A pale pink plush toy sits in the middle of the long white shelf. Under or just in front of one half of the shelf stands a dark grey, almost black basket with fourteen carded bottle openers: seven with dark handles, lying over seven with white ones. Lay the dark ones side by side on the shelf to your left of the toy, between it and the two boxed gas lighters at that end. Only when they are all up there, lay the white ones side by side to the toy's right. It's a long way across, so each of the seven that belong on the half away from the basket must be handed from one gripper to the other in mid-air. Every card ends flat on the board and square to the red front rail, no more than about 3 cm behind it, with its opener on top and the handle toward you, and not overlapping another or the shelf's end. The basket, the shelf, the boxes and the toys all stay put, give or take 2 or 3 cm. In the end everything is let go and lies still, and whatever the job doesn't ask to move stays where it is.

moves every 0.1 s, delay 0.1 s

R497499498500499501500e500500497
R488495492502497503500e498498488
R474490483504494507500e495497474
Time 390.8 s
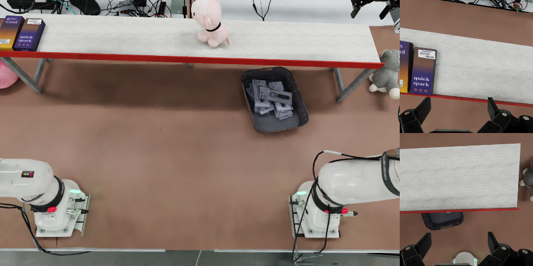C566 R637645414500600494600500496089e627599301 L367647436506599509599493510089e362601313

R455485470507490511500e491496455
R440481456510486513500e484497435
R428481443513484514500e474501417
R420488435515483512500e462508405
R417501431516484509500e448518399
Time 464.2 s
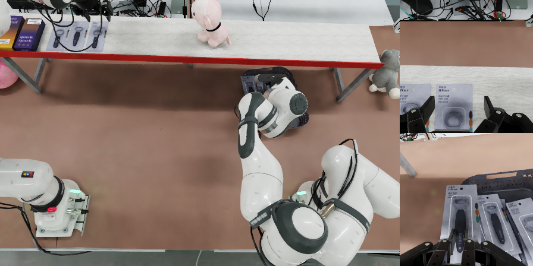C566 R562736400481578559598512516018e560659249 L406688455501596527600499502079e368606325

R477473476497494501490 L522498476499491501500
R475473475497493501490 L522499476500491501500
R478476477496494501490 L520499478500491502500
R475475477496494501490 L522499477500491502510
R472475477496493501490 L523498476500491502510
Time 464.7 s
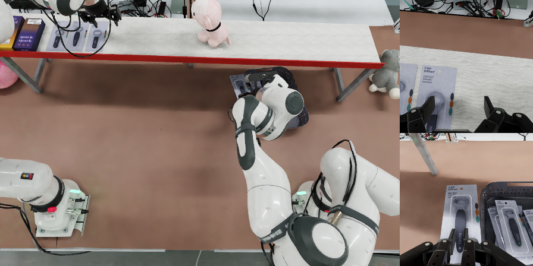C566 R552728395477578558596509526018e565657242 L414688448499596527600499510079e370604320

R474477479496494501490 L521498479500491502509
R471476478496493501490 L521498478500491502500
R471475478496493500490 L522498477500490502500
R474477480496494501490 L520498479500491501500
R473475480496494501490 L521498478500491502500
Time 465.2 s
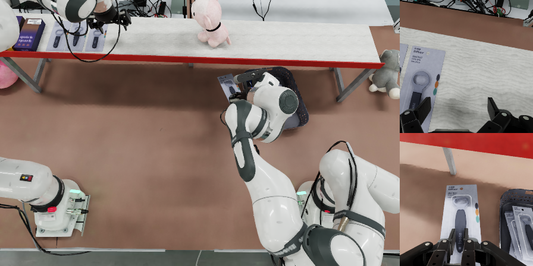C566 R538719389471578556592507538018e571654237 L423688440496596527598499519089e371603316

R472473479496493500490 L522497477501491502500
R476475481496494500490 L519497479501491502500
R474473480496494500490 L521497478501491502500
R473473480497494500490 L522497477500490502500
R477475482497495500490 L519497480500491502500
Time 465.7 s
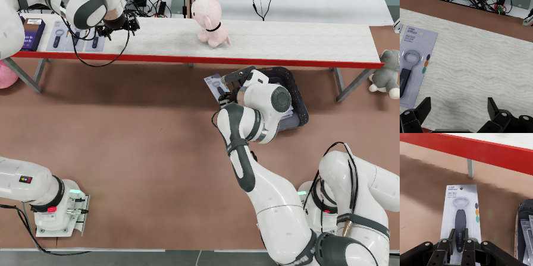C566 R527712384467578553588505547018e574653235 L430688433493596528596499527089e373602314

R475473482497494500490 L521496479501491502500
R475471482497494499490 L522496479501491502500
R479473484497495500490 L520496480501491502500
R477470484497495500490 L521496479501491502500
R476469485498495499490 L522496479501490502500
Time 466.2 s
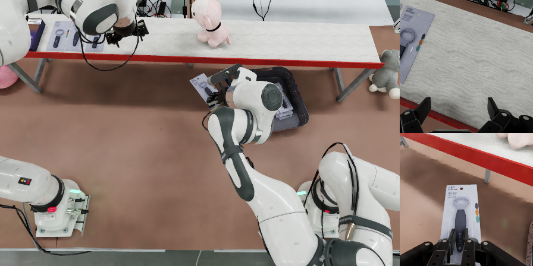C566 R514703378463578550582502557018e576652233 L440688424490596527594499535089e374602312

R479471487498496499490 L520496481501491502500
R477468487499496500490 L522496481501491502500
R477466487499496500490 L523495480501490502500
R481469489498497500490 L521494483501491501500
R479467488499496500490 L524494483502491501500
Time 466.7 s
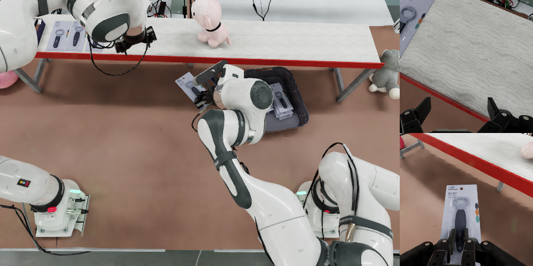C566 R501694373459577549576499565018e577651233 L447688416487595527590500543089e376602311

R477465489499496499490 L525493483502491501500
R481468491499497499490 L523493485501491502500
R490475496 L527493482501490502500
R500482501497501501490 L531493481501489502500
R509487505496503501490 L537495479501488501500
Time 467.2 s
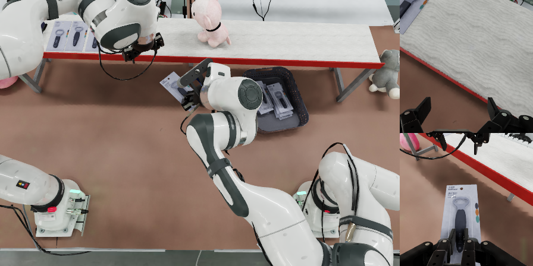C566 R492688368457576548572497569018e577651233 L454687408484595527586500551089e377602310

R512489507496503500490 L541497478501488501500
R512489507496503500490 L540499481501488501500
R511489506496503500490 L537501485500489501500
R509490505496503501490 L533501489500490501500
R505494502497502501490 L525501497499493501500
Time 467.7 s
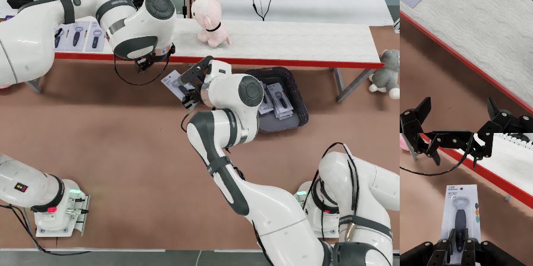C566 R495686370458577548574498568018e577649234 L464687397480594527580499560089e380603311

R501498500 L522500499499494501500
R499501498 L520499500499494501500
R498502498 L519499499500494501500
R498502498 L519499498500494501500
R499502499 L519499498500494501500
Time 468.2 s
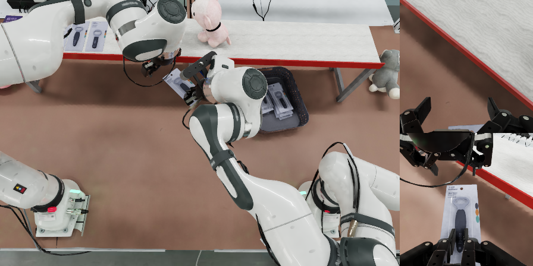C566 R495685370458578546574501567018e578646235 L468687395479594526577500563089e383604313

R500502499 L518499498500495500500
L518499499500495500500
L516499500500495501500
L514499502499496501500
L513499503499496501500
